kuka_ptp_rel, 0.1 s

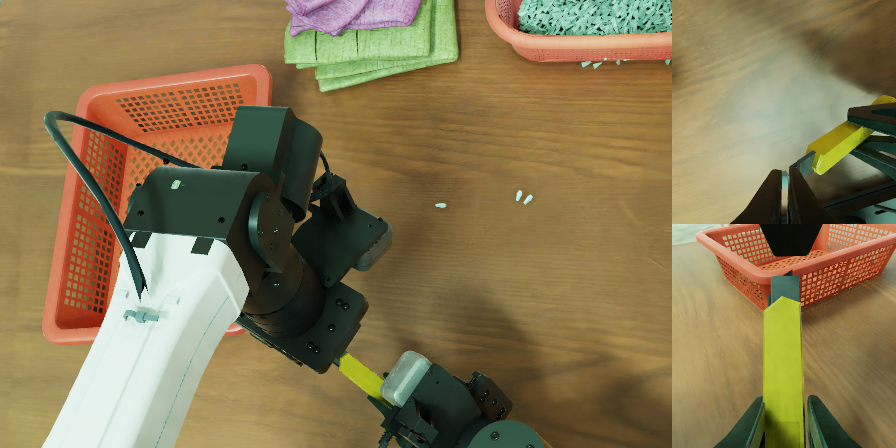R joints 73 116 37 64 10 3, 172 190 79, 46 85 -26, 88 -48 0, 20. L joints -5 74 60 -75 0 23, 202 237 143, 0 0 -100, -46 -89 0, 4. Camera -1 -2 852, 38 30 -88, 14 -95 -27

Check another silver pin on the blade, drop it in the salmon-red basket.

R: GRIP(0.0)
L: PTP_REL {A1 0.14, A2 -0.12, A3 0.00, A4 -0.04, A5 0.00, A6 0.06}
L: GRIP(0.0)
